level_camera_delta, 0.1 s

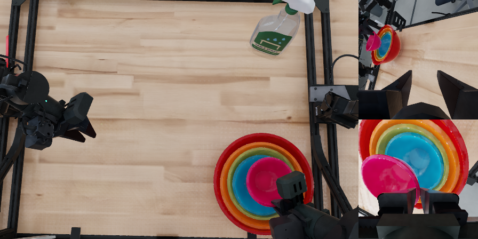R 235 767 -64, -37 90 24, 24 34 -91, 7. L -207 706 92, 62 65 -43, -77 62 -18, 36. Camera 929, 1 98 18, 100 -1 0

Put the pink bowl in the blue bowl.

R501531498498501500493 L500500500500500500499
